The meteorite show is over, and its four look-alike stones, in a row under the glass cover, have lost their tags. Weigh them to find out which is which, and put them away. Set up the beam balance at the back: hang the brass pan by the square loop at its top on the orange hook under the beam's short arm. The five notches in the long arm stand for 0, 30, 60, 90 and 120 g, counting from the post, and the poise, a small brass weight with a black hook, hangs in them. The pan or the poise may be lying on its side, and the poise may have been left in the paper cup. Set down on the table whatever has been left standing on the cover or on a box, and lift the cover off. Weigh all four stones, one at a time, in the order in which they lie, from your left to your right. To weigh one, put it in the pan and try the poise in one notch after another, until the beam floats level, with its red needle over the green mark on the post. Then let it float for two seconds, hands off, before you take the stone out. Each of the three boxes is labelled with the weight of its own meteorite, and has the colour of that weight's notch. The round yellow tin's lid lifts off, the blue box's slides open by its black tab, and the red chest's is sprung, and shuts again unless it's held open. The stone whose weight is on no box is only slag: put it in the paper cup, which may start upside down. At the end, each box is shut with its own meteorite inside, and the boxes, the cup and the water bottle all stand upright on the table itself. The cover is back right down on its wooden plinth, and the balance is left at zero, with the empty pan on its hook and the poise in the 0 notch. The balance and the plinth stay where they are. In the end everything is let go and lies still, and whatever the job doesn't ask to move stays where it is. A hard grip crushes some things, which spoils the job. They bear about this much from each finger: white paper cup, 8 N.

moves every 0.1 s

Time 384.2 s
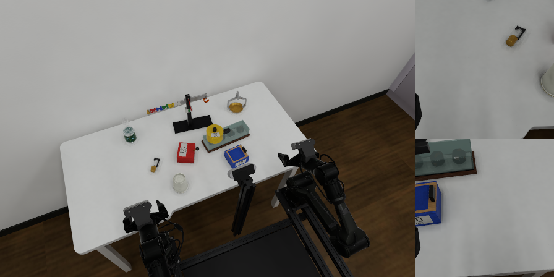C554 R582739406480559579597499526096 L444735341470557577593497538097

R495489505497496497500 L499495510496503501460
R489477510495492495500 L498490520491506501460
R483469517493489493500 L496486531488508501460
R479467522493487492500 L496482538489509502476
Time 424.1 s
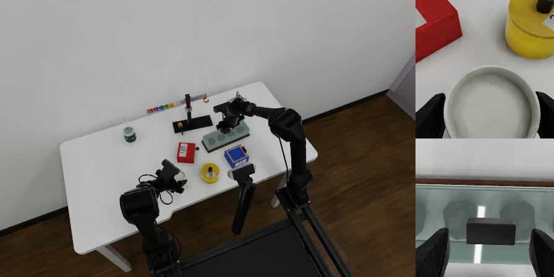C554 R521774461495597524589493545054 L467773389548567557576500435059

R500514502
R499512502
R498513503
R498513503
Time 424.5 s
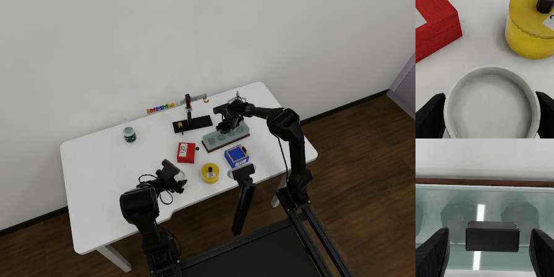C554 R521776461496597524589493545054 L467773389548567557576500435059

R499512502
R500509501
R501507501
R501507501
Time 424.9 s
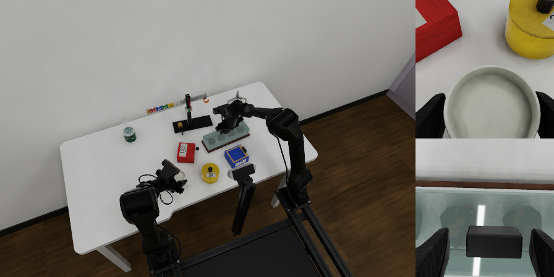C554 R520777461496597524589493545054 L467773389548567557576500435059

R501507500
R501507500
R501505500
R500503501
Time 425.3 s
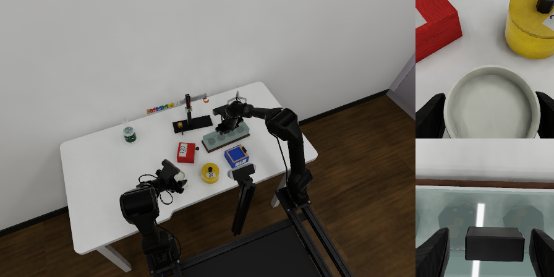C554 R521779461496597523589493545054 L467773389548567557576500435059

R500501501500500500474
R500500501501500500474
R500499501501500500486
R500499501501501500493
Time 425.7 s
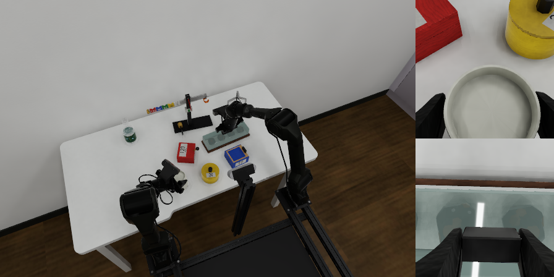C554 R521779461497597523589493545036 L467773389548567557576500435059

R500499501501501500493
R500499501501501500493
hold
hold
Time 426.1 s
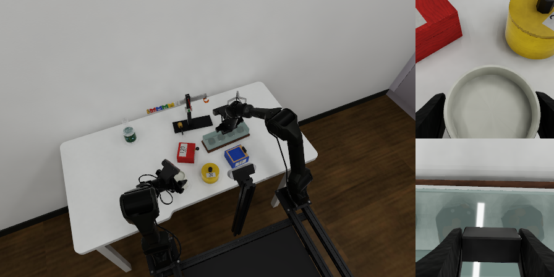C554 R521779461497597523589493544036 L467773389548567557576500435059

hold
hold
R501494501
R500489501
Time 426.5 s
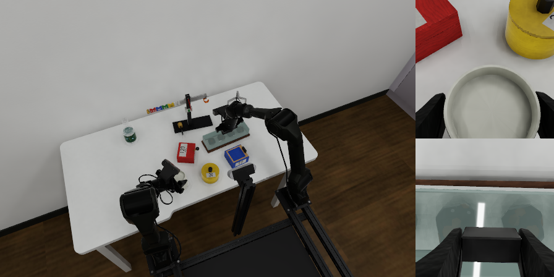C554 R521779461497597523589492544036 L467773389548567557576500435059

R500477500
R500464500
R499456500
R498453501
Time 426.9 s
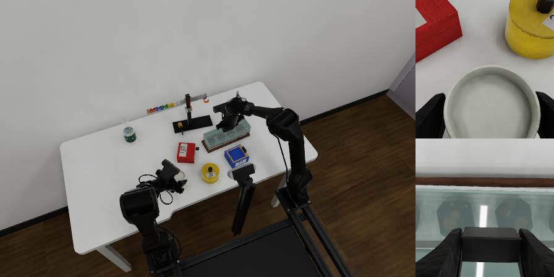C554 R522773462499597523590491543036 L467773389548567557576500435059

R497465500
R498477499
R507471497501496503490
R515460496502493503490
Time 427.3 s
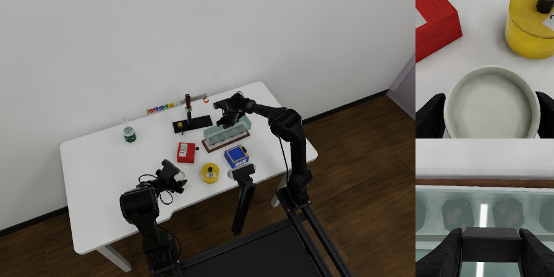C554 R523766462499597524589490544036 L467773389548567557576500435059

R526457495502488502490
R533461495502485501490
R537468495501483500490
R539478495500481500490
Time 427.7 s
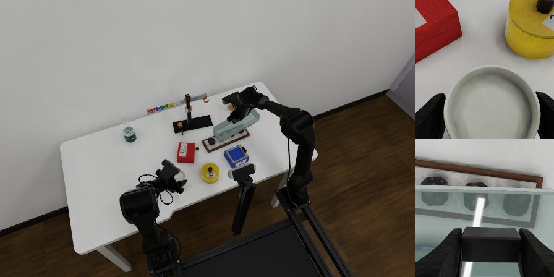C554 R534757462496596526582488556036 L467773389548567557576500435059

R540484496499479499490
R533489496499481500490
R532494496499480500490
R533497496499479500490
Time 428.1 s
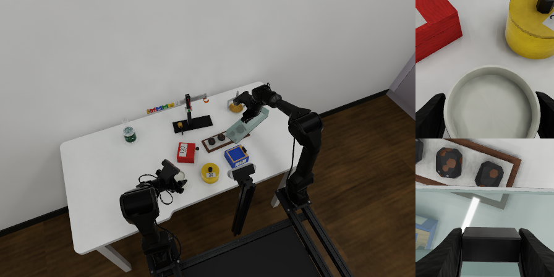C554 R547756461494597523570488571036 L467773389548567557576500435059

R527497497499481500490
R528500497500481501490
R530503497500480502490
R525503496500482502490
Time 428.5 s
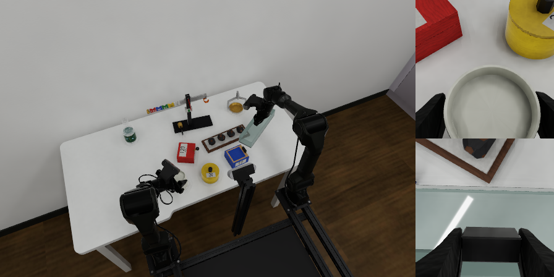C554 R559760460492598519554488583036 L467773389548567557576500435059

R526505496500481502490
R527506496500480503490
R523506495500481504490
R524508494501481504490
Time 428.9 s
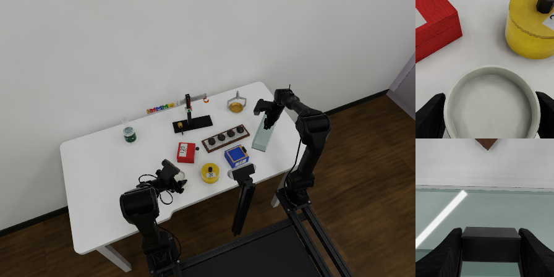C554 R570764457489598514538491592036 L467773389548567557576500435059

R525511492501481504490
R524511492501482504490
R523513489501482505490
R520515488500483505504
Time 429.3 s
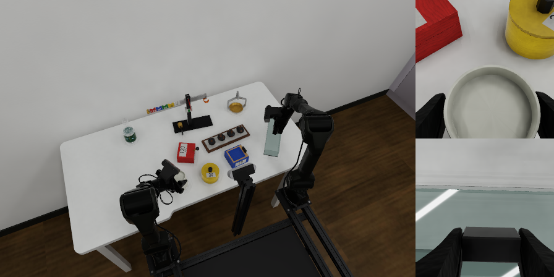C554 R580770453485598511521492597036 L467773389548567557576500435059

R517515488500485505490
R512512490500488505493
R506512492499491505493
R501511494499494505493
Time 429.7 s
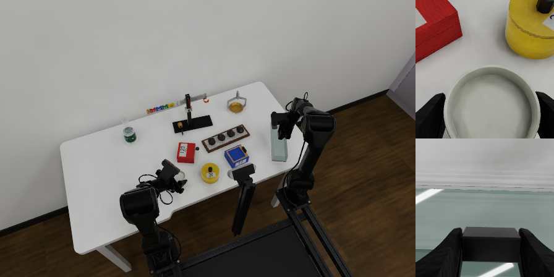C554 R586775449482598509509493599036 L467773389548567557576500435059

R498510495499496504490
R497508496499497504490
R496507498500498504490
R495506499500499504490
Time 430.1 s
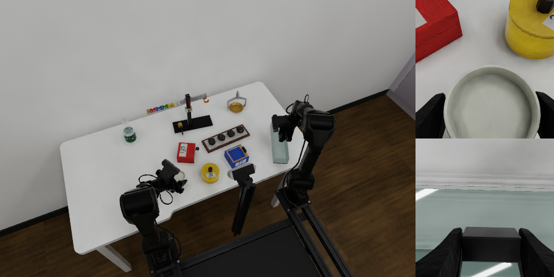C554 R587779449481598509507492599036 L467773389548567557576500435059

R493507499499499504490
R493507500499499504490
R493506500499499504490
R494503500500499503490
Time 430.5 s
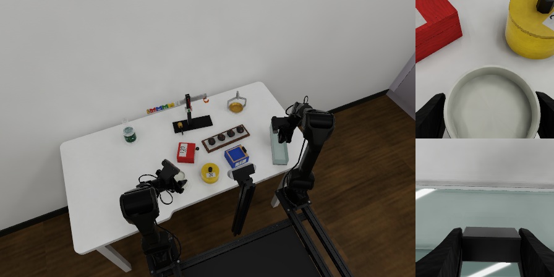C554 R587781449481598508506493600036 L467773389548567557576500435059

R494500499500500503490
R494499499499500503490
R493498499499500504490
R493498499499500504490
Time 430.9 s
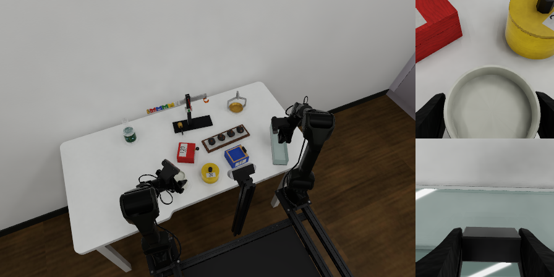C554 R587782449481598509506492600036 L467773389548567557576500435059

R494498499499500503490
R495499499499499503504
R496499498499499502490
R497499498499499501493
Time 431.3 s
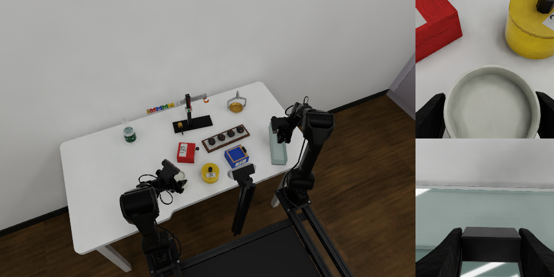C554 R585781449478597508506493600036 L467773389548567557576500435059

R499499499499500501493
R500499500500500500493
hold
hold
hold
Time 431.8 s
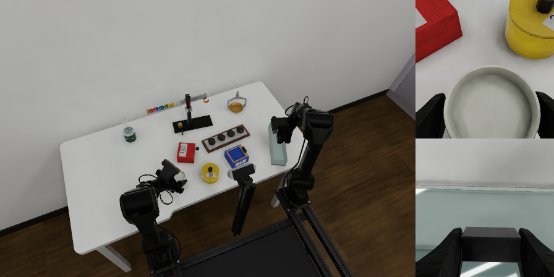C554 R585781448478597508506494600036 L467773389548567557576500435059

R500499501500500500519 L503489508503497497500
R500499501500500500519 L506478516505494494500
R500500501500500500512 L511470522505491488500
L517467525504490483500
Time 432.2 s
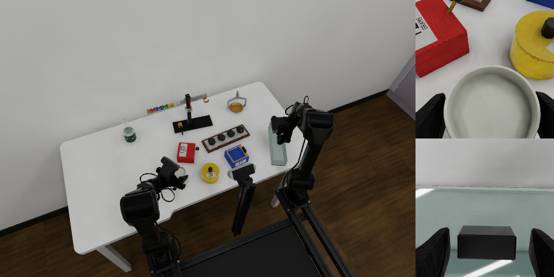C554 R585781449478597508506493600053 L469768393548561562581496441059

L520469523502490480500
L522471521501490478500
R503487498 L523474518500491478500
R507473498500501499500 L523476517499491477500
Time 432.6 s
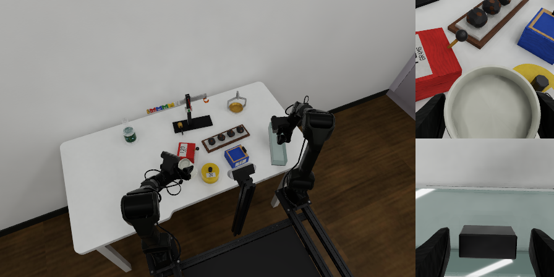C554 R585779449477597508506494600053 L476761398552551568585477452059

R514466497505505495500 L523479515497492477500
R521466496509509491500 L523481515496492477500
R525475498513513488540 L522485514495493477500
R526484499514515487540 L521487513494493477500
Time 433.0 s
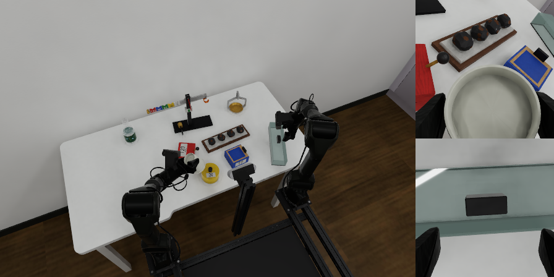C554 R590769448486597518514484598077 L483756402556542572581455463059

R525490506516515487526 L521488512494493478500
R523491511518515488507 L521489511494493478500
R518491515520513490500 L520490511494493478500
R513490518522512491500 L520491511493493478500
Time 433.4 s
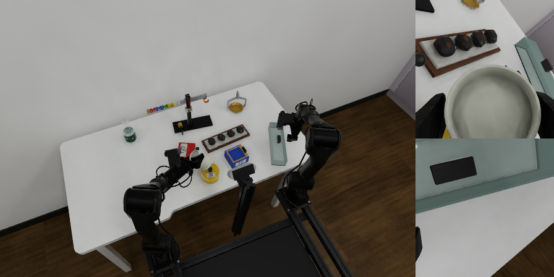C554 R598767451503593536527464589093 L489753405557535574572435476059

R505489521524510494500 L519491511493494478500
R499487524525508497500 L519491510493494478500
R489486525526504502500 L517491509495495481500
R480485525526501505500 L515492508496495484500
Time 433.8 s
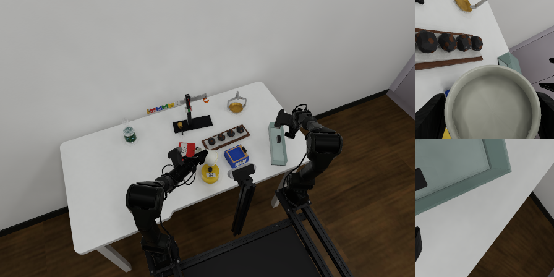C554 R597764458510581558533443575093 L494750407558530576557419488059

R469485522525497509500 L510494506498497490500
R461485519523494512500 L507495505500499495500
R455485514520492514500 L505496504
R453485510518491516500 L505497503
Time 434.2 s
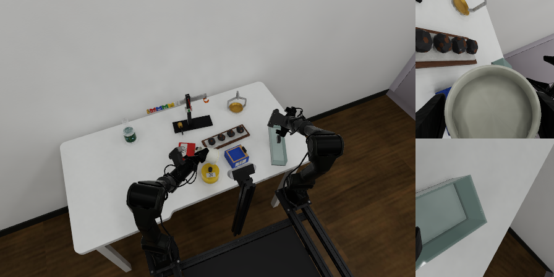C554 R585760463498567575537431562093 L495749408557528577553416492059

R466488506514493512500 L505497503
R465488503512492514500 L505497503
R460488500511490515500 L505497502
R463490498509490513500 L503498501
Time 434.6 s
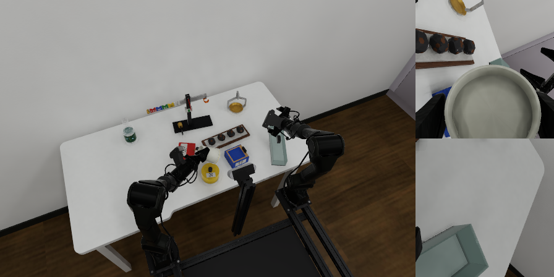C554 R575757464484556581543430557093 L496748408558527577552415490059

R460490494507489513500
R458491491506488514500
R461493490505489514500
R460493487504488514500
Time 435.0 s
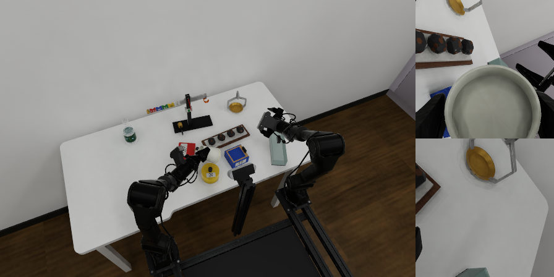C554 R563754462469548582546432557093 L496748408558527577552415490059

R458495484502487515500
R461496484501488513500
R460498480499486513500
R460500476497486513500
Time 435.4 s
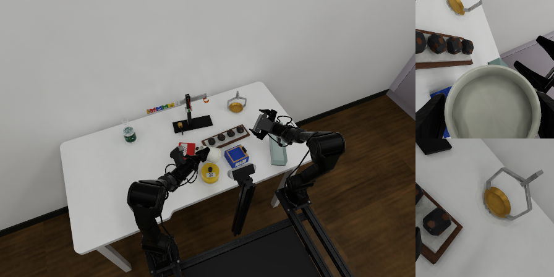C554 R552752458453541578548438562093 L496748408558527577552415490059

R463501477497487512500
R463501473496486512500
R463501471495485513500
R467501472495486512500
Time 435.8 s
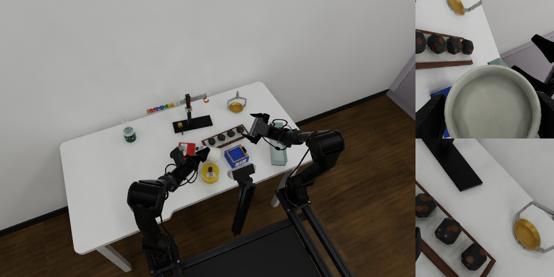C554 R541752450438537569547446570093 L496748408558527577552415490059

R466501469493485511500
R466501466492485511500
R470501468493486510500
R471502465492485510500
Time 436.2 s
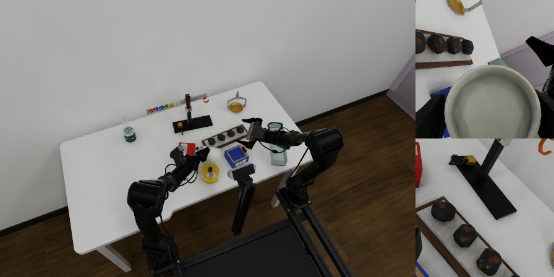C554 R531751442426534558541456580093 L496748408558527577552415490059

R471502462491484510500
R473502464491485509500
R474502461491485508500
R475502459490484508500
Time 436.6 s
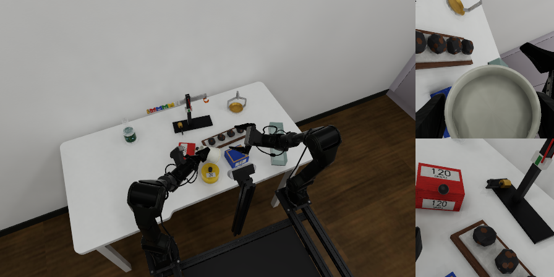C554 R523751432416531544533466588093 L496748408558527577552415490059

R477502461490485507500
R480503462491486506500
R482503463491487504500
R485503466492488504500
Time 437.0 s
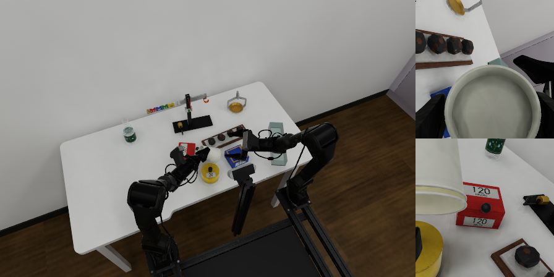C554 R517752421409530529522475594093 L496748408558527577552415490059

R488503470493489503500
R491502476494491503500
R492502479495492502500
R494502481495493502500
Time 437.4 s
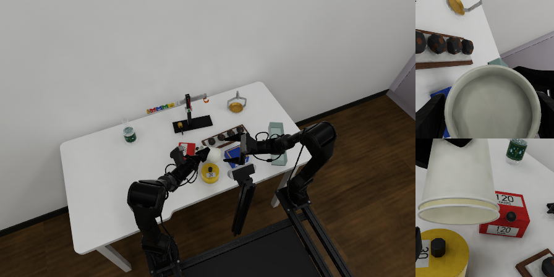C554 R514752416407529521515480597093 L496748408558527577552415490059

R494502483496494502500
R495501484496494502500
R495501484496494502500
R495501484496494502500
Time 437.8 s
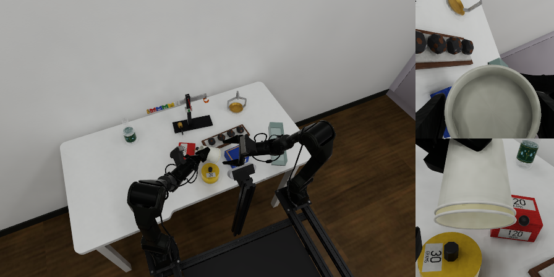C554 R513752413406529517512482598093 L496748408558527577552415490059

R496501485496495502500
R497501488497496502500
R498501491498497501500
R499501492498497501500
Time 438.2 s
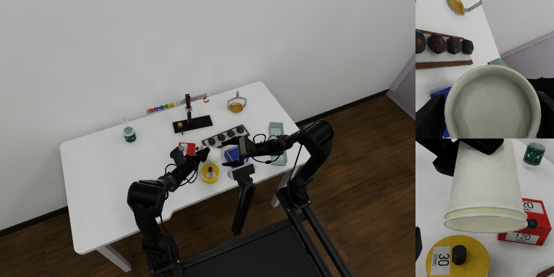C554 R512752411405528514510483598093 L496748408558527577552415490059

R499501493498498501500
R500501493498498501500
R500501494
R500500496
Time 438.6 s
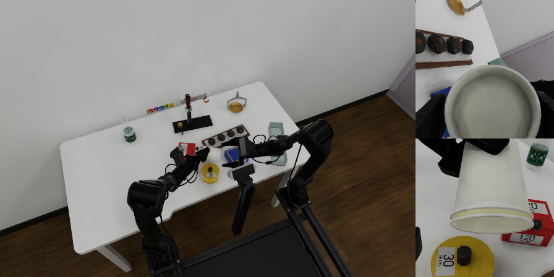C554 R512753410405528513509485598093 L496748408558527577552415490059

R500500498
hold
hold
hold
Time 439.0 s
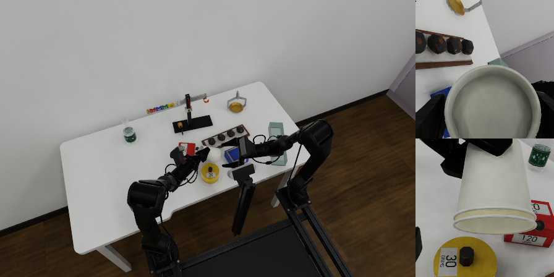C554 R512752409405528512508485599093 L496748408558527577552415490059

hold
R491502502
R484504503500500501500
R480504505
R485500508503501502500
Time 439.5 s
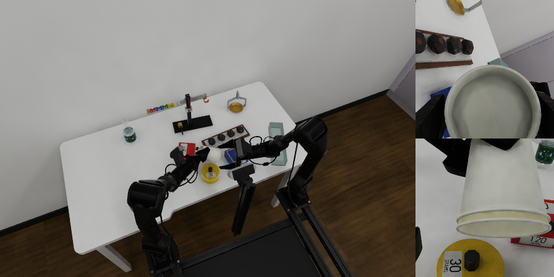C554 R508755408405529510507488599093 L496748408558527577552415490059

R486498508503501502500
R487498507503501502500
R487498506502501502500
R490497506502501502500
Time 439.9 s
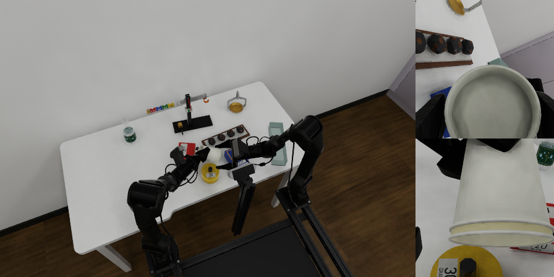C554 R505756409405528510507487599093 L496748408558527577552415490059

R491497506502501502500
R490497505502501502500
R489498505503501502500
R488497505503501502500
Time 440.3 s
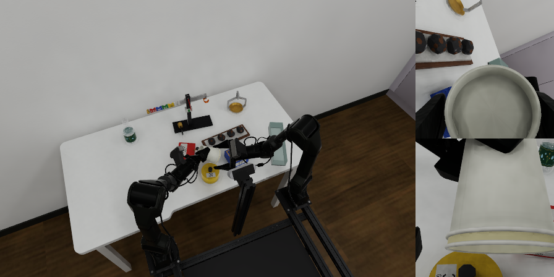C554 R503757409404528510507487599093 L496748408558527577552415490059

R491497506502501501500
R494496506
R497496505
R498498505
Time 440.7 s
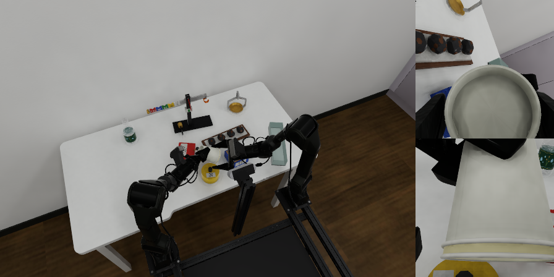C554 R501756410404527510507486599093 L496748408558527577552415490059

R498498505502501501495
R498498504502501501495
R498498504501501500495
R499498503501501500495
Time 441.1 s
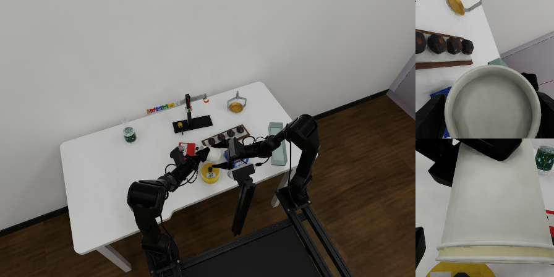C554 R501756410404527511507486599087 L496748408558527577552415490059

R499499502501501500495
R500499501501501500495
R500499500501500500495
R500500500500500500495
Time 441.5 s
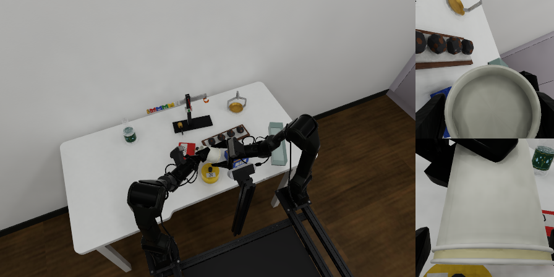C554 R501756411404527512508485599080 L496748408558527577552415490059

R500499499500500500495
R500499499500500500495
R500499499500500500495
R501499500500500500495
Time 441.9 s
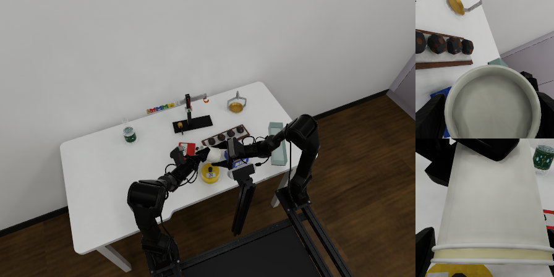C554 R501756411404527512508485599073 L496748408558527577552415490059

hold
hold
hold
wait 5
L500501500500500500523
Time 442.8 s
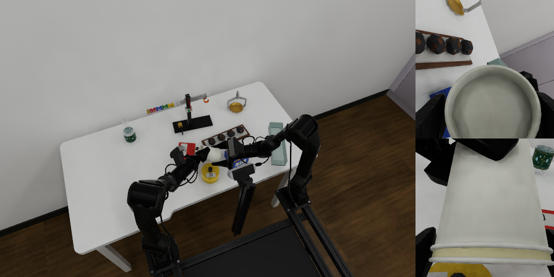C554 R501756411405527512508485599072 L496748408558527577552415490064

L500501500500500500523
L500501500500500500513
hold
hold
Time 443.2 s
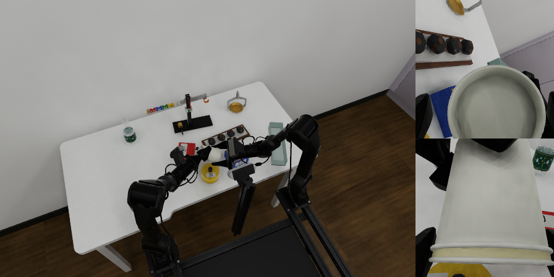C554 R501756411404527512508485599072 L496748408558527577552415490081

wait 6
L493497490
L486495481
L483492474
L484490472
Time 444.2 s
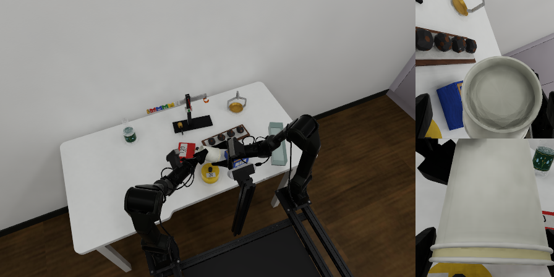C554 R501756411404527512508485599072 L492747403557527577553415491081

R495495505505499499500 L490492481
R491490509511499498500 L496495489
R488487516517499495500 L500496495
R488487520521499493500 L501496497
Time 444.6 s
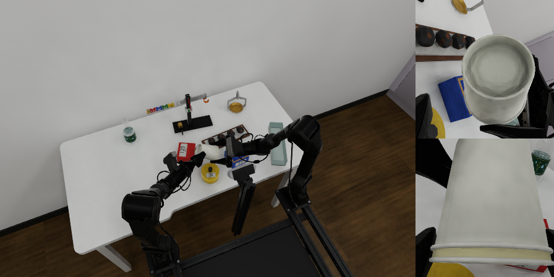C554 R499754413405528514507475597072 L490746400558527577552415490081

R491491523523499490500 L501497497
R495495524523499487500 L501497497
R499498526522500486500 L500498497
R501500527522501485500 L500499498
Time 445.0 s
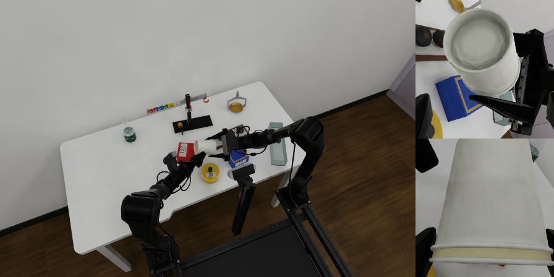C554 R497753420409537520500453588072 L490746400559526577552415489081

R504501529521502484500
R507501531521502484500
R510501531520503483500
R512501532519503483500
